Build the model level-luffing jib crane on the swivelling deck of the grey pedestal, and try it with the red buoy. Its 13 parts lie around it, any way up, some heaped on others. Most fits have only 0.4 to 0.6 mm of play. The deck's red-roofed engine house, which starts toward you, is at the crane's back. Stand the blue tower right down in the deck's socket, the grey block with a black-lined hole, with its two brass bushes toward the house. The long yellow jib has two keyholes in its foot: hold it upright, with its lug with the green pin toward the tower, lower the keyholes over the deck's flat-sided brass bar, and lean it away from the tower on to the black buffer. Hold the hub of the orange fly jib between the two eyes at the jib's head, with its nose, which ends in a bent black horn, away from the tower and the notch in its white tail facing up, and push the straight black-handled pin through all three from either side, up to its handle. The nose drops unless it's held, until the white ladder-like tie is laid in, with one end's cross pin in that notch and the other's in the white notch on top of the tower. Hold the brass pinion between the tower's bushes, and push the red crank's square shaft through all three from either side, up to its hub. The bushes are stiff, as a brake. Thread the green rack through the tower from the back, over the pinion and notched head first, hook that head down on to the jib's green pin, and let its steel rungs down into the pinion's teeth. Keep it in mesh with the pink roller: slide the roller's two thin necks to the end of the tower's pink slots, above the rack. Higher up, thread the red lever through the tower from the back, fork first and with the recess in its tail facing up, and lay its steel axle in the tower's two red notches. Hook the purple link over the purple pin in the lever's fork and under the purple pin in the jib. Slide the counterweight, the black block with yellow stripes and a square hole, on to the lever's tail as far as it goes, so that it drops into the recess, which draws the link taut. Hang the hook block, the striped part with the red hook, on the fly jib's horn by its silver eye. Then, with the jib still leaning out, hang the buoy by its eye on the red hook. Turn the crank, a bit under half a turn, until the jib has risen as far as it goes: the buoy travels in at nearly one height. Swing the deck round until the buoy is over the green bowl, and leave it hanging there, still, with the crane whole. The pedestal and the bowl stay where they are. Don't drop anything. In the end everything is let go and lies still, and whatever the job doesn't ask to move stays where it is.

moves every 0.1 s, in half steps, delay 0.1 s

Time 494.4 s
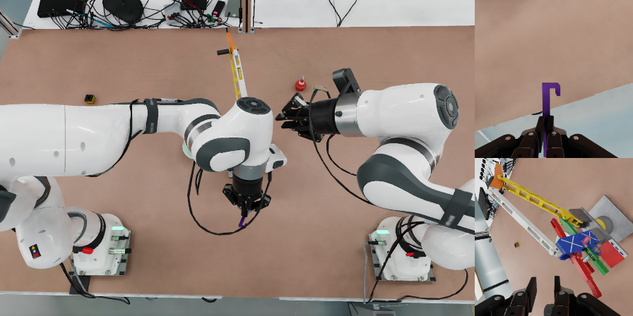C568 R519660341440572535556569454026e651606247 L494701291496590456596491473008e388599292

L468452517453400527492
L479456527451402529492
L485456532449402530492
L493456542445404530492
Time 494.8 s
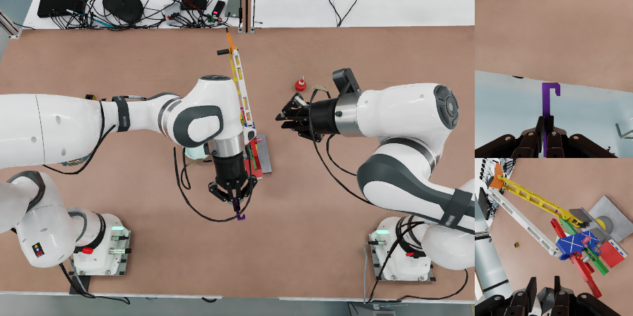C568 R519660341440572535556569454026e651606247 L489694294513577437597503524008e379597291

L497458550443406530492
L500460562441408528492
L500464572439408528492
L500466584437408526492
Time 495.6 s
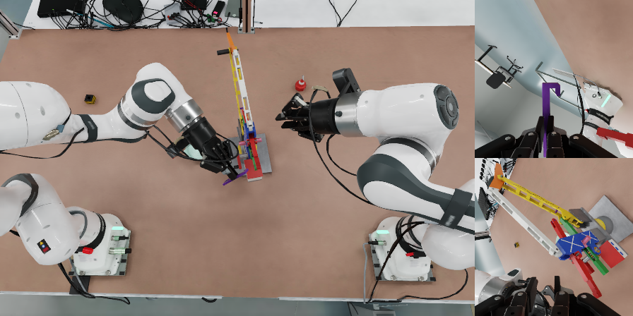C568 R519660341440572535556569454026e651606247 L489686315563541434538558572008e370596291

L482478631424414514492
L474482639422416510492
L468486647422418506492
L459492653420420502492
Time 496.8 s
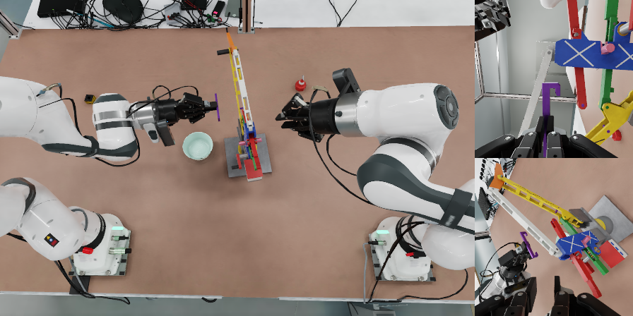C568 R519660341440572535556569454026e651606247 L476690375599502514500600491008e371597298

L576550560476492495492
L573532542482498495492
L567520532484500496492
L553510524488502496492
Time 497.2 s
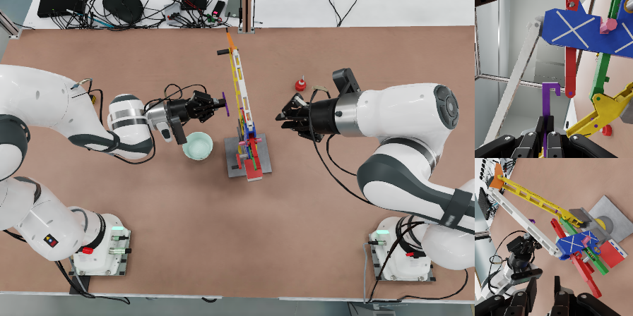C568 R519660341440572535556569454026e651606247 L482697382598501520503598482008e379600307

L541506521490502498492
L531506517492502498492
L526508515494500500492
L526508515
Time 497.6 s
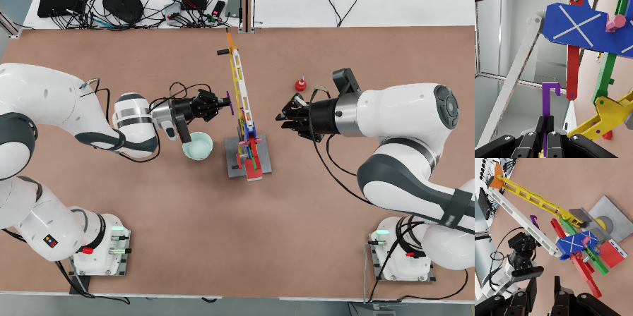C568 R519660341440572535556569454026e651606247 L485697383598500520504598480008e381601308

L526508515
L522510513
L516512512
L506510510
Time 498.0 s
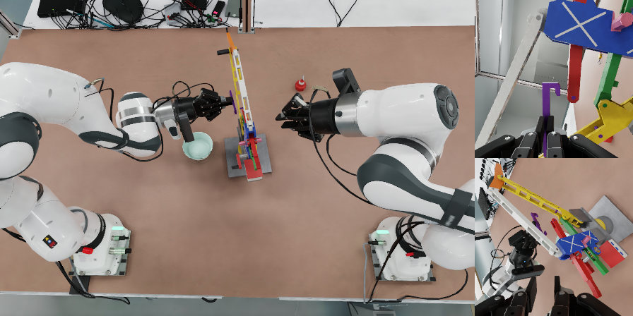C568 R519660341440572535556569454026e651606247 L488697383598500519504597478008e383601309

L500504506
L494500504
L494496500
L496494498
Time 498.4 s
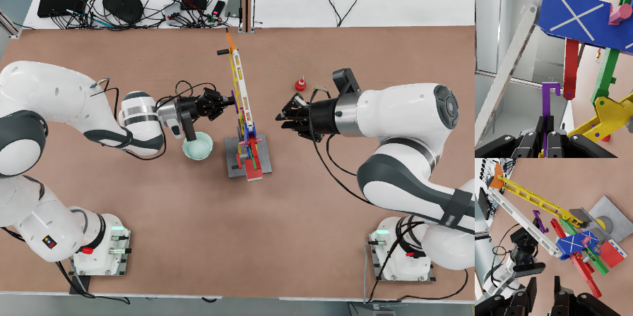C568 R519660341440572535556569454026e651606247 L488699385598501520503597477008e384602311

L496494496
L498494494
L498494494
L498494496
L500494496498502500492
L506496498494504504492
L512498500492506508492
L522498501488508514492
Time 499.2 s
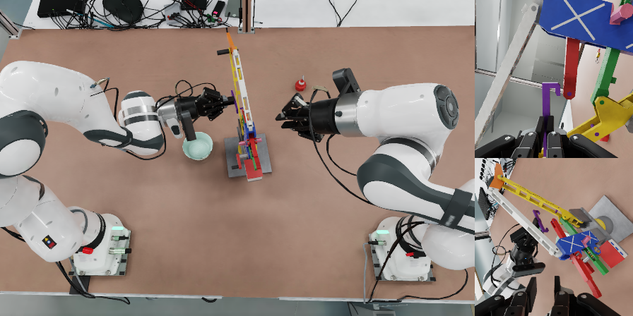C568 R519660341440572535556569454026e651606247 L489699385598502520503597475008e384602311

L528498499486510516492
L530500499489512518492
L530502499488512516492
L522506497492510512492
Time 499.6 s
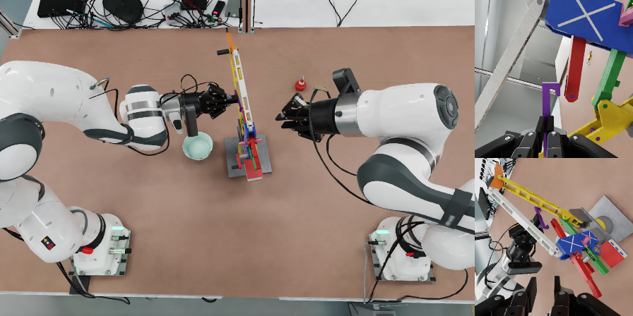C568 R519660341440572535556569454026e651606247 L492699386598511517495595468008e384601309

L516510496494508508492
L510514492498508506492
L508516490500506506492
L508516492500506504492
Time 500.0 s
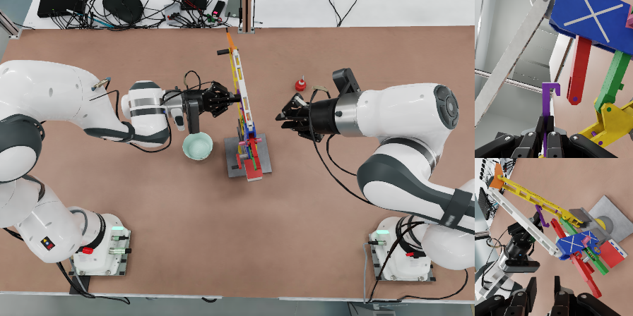C568 R519660341440572535556569454026e651606247 L493699387598514515492594466008e384601309

L508516492500506504492
L510516492500506504492
L510516494500506504492
L512514494500506502492
L514514496500506502492
L514514496500506502492
L516514498500506502492
L516514498
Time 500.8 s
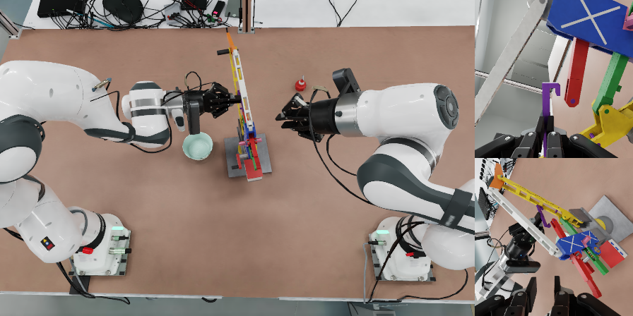C568 R519660341440572535556569454026e651606247 L494699386598515515491594466008e385601309

L516516500
L518516499
L518518499
L518518499
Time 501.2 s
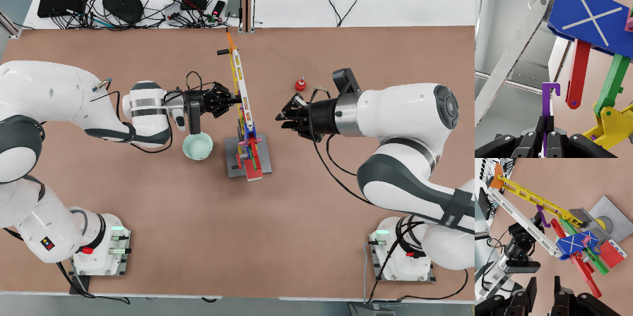C568 R519660341440572535556569454026e651606247 L495699386598515515491594466008e385601309

L516520502500504500492
L514522502500502498492
L512522502500502494492
L510520502502500492492
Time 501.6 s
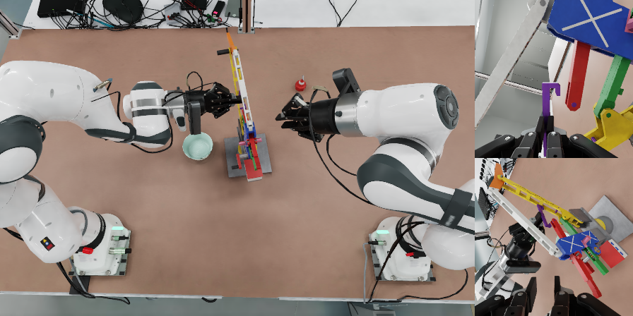C568 R519660341440572535556569454026e651606247 L495699385598515514491594466008e385602309

L508516504504498488492
L504512504506498488492
L500508504506498486492
L496506502506496486492
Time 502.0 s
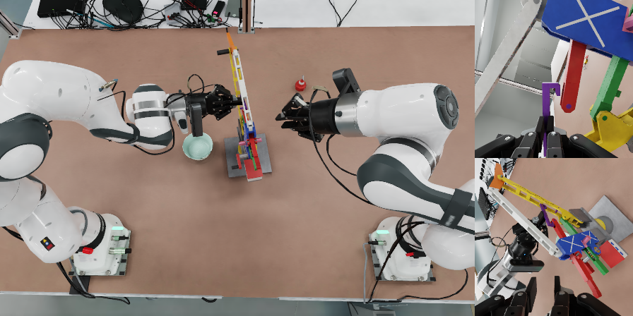C568 R519660341440572535556569454026e651606247 L496701385598511515494594465008e387603311

L492506502506496486492
L488506500506496486492
L486506500506496486492
L486504502508496486492
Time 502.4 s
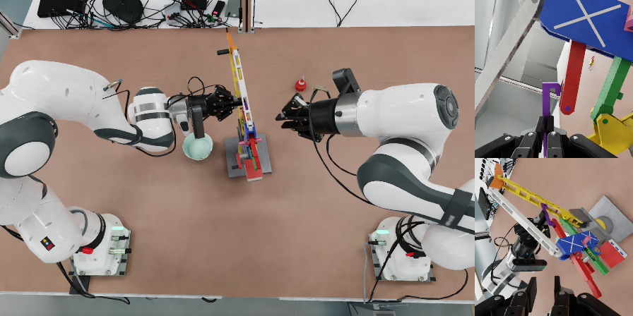C568 R519660341440572535556569454026e651606247 L497701385599506516499594466008e388604312

L486504502508496488492
L486504502506496490492
L488504502506496492492
L488504500504496494492
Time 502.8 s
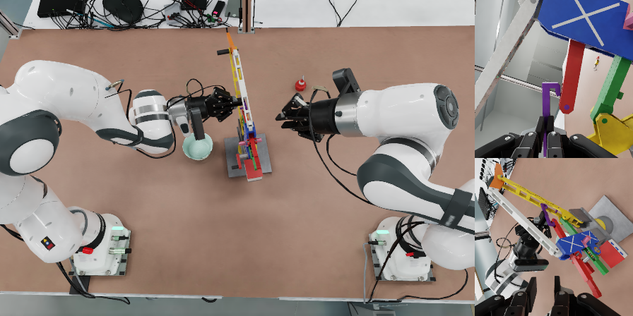C568 R519660341440572535556569454026e651606247 L496701385598503517503594467008e389604313

L488504500504498494492
L490504500
L494504500
hold
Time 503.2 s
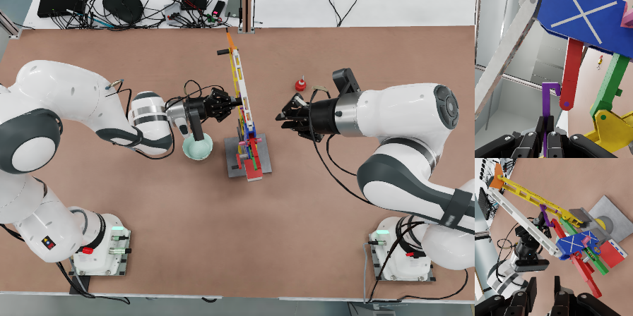C568 R519660341440572535556569454026e651606247 L495701385598500518506595468008e389604314

hold
L504498498
hold
hold
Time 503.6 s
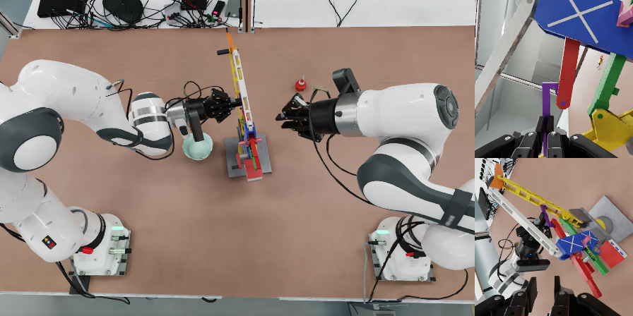C568 R519660341440572535556569454026e651606247 L495702385598499518506595468008e389605315

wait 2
L500498502
hold
L500502500
L500506498498500500492
L500510498
L500514496496498498492
L502518496494498498492
L502520494492500498492
L500520496490500498492
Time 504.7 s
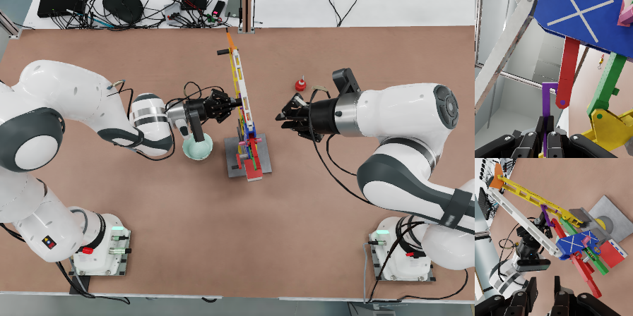C568 R519660342440572535556569454026e651606247 L495702385598499519507594467008e390605315

L500518498490500498492
L498516502488500498492
L498514506488500496492
L498514508488500496492
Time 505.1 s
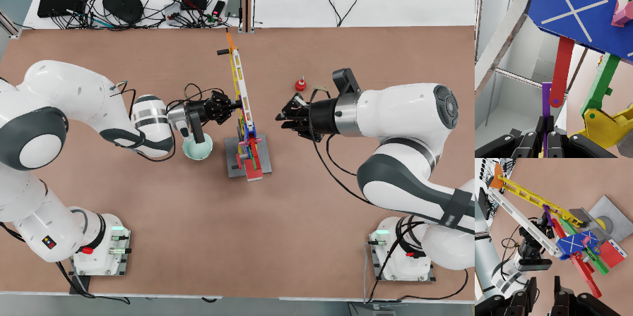C568 R519660342440572535556569454026e651606247 L495704385598499519508593465008e391606316

L498514512488500496492
L500514512488502498492
L500514514486502498492
L502512512486502498492
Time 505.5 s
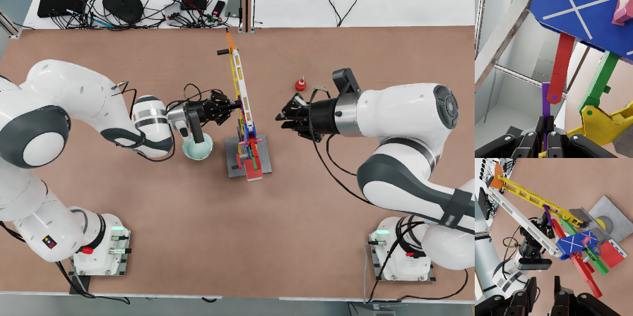C568 R519660342440572535556569454026e651606247 L494706386598499520509592462008e391606317

L504512510486502498492
L506512508484502498492
L506512506484502496492
L506512504482502497492
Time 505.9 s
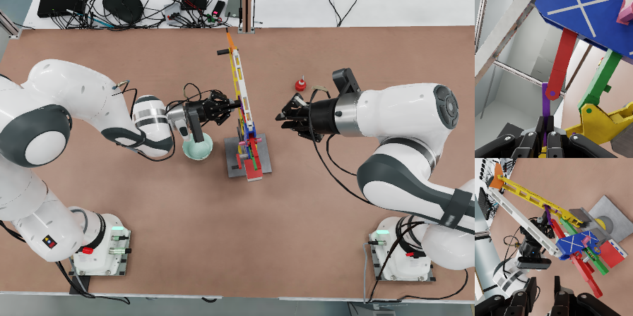C568 R519660342440572535556569454026e651606247 L494706386598499520510590457008e391607318

L506512504482502497492
L506512504482502497492
L506510504484502496492
L506510504484502498492
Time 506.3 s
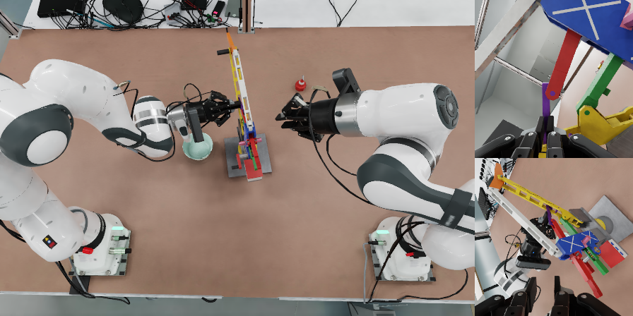C568 R519660342440572535556569454026e651606247 L494707386598499520511586451008e392607318

L506510504482502499492
L506510504482502497492
L506512504480502497492
L506512502480502497492
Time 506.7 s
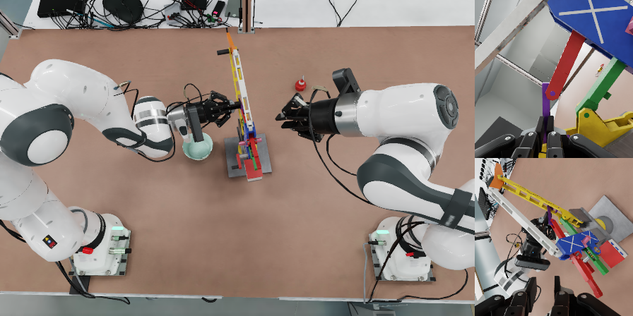C568 R519660342440572535556569454026e651606247 L494708386598499520512583445008e392607318

L506512502480502497492
L506512502480502497492
L506512502478502497492
L506510502480502497492
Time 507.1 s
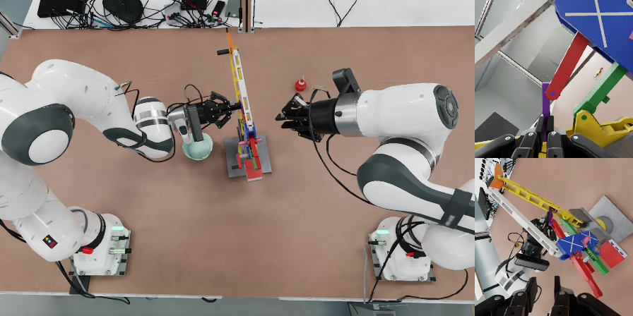C568 R519660342440572535556569454026e651606247 L494708386598499520513578439008e392607319

L506510500480502497492
L506508502484502498492
L506508500488502498492
L508508500492502500492
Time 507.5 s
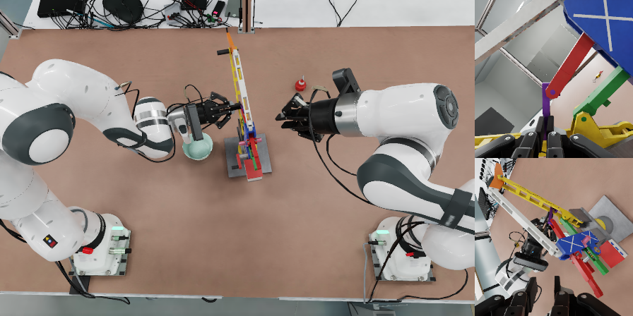C568 R519660342440572535556569454026e651606247 L494709386598499520514574434008e392607319

L508508500492502500492
L508508500494502500492
L508508498494502500492
L508508498
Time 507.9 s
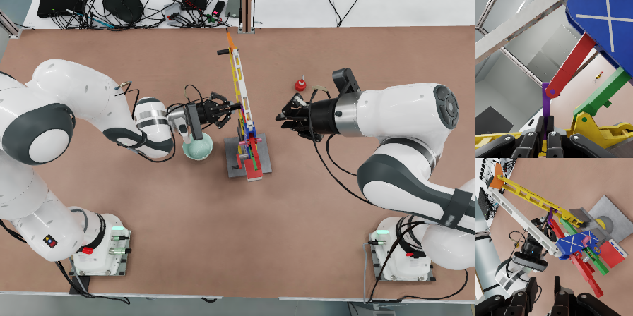C568 R519660342440572535556569454026e651606247 L494709386598499520515573433008e392608319

L506508498
L506506498
hold
L498500504
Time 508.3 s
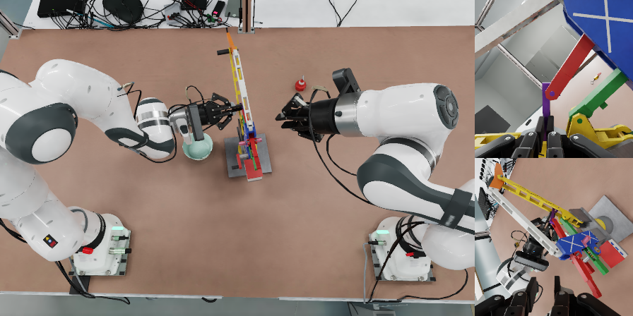C568 R519660342440572535556569454026e651606247 L495710385598499519514571431008e393608320

L496500504
L498498502
L498496500
L498496500500500500514
L496496498500500500513
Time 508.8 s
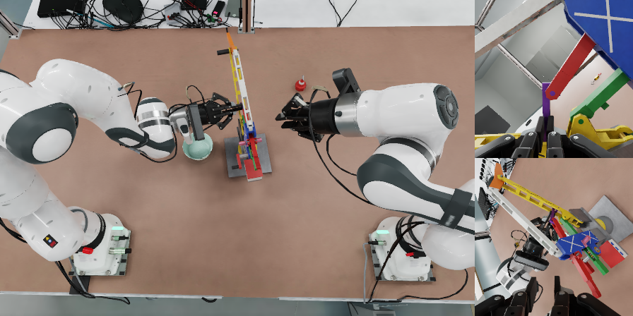C568 R519660342440572535556569454026e651606247 L495710385598499519514571431008e393608320

L496496498500500500513
L496496498
L496496498
L496496498
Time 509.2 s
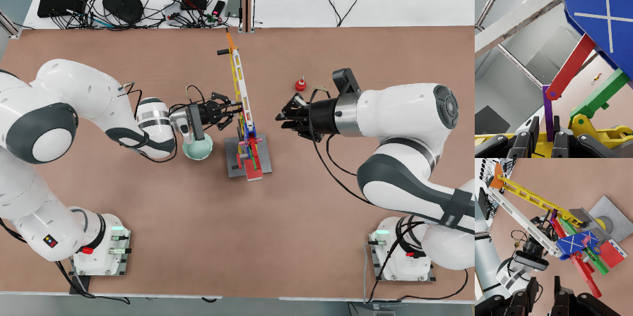C568 R519660342440572535556569454026e651606247 L495710386598499519514571431021e393608320

L496496498
L496496498
L496496498
L498496498
L496496498
L494496496
L486496494
L476496493
L456496491
L440494488502502502500
L418486496512506502500
L406480505520508503500
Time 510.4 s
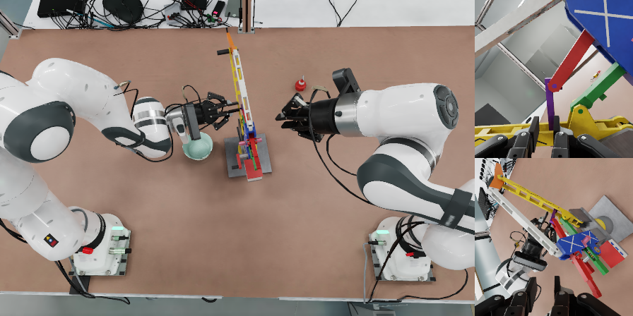C568 R519660342440572535556569454026e651606247 L491711386598500519513571431021e391608320

L385474527538514509500
L373472546552518514500
L354480556567522522507
L344490565573524526507
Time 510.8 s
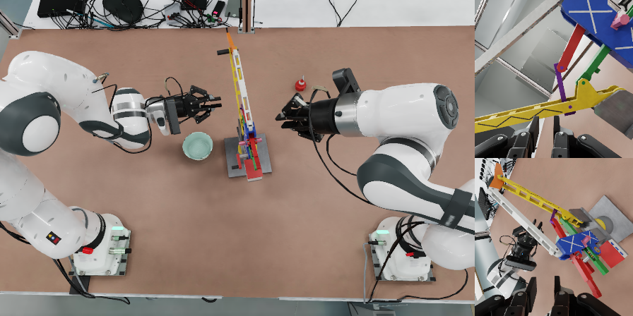C568 R519660342440572535556569454026e651606247 L474709391599504512503583444021e384606320

L340510563579530532511
L340528559579532536505
L341548553579536540509
L343564551579540542505
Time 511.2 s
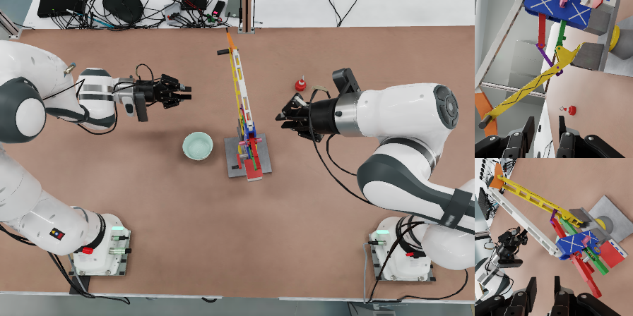C568 R519660342440572535556569454026e651606247 L447710401598519503482596479032e376605322

L343578551577544544509e479522549
L342592555575546546505e486528554
L338596559573548546509
L338598559569550546505
